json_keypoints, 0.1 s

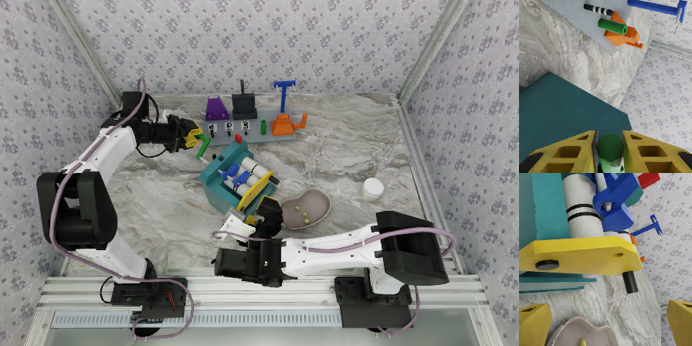R 179 5 164, 95 5 -32, 30 -48 82, 76. L 405 181 194, 36 -78 -52, 45 -34 83, 15. Camera -112 -3 855, 50 1 -86, 0 -100 -1
{"right": {"points": [65.5, -0.7, 202.4, 164.7, 28.5, 124.8, 193.6, -18.0, 203.5]}, "left": {"points": [362.5, 274.3, 256.0, 413.1, 174.9, 208.4, 397.6, 186.8, 179.8]}}

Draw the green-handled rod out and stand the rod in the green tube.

{"right": {"points": [65.5, -0.7, 202.3, 164.9, 28.1, 125.3, 193.4, -17.7, 202.9]}, "left": {"points": [363.0, 271.9, 260.0, 411.3, 175.4, 206.5, 403.0, 182.6, 189.8]}}
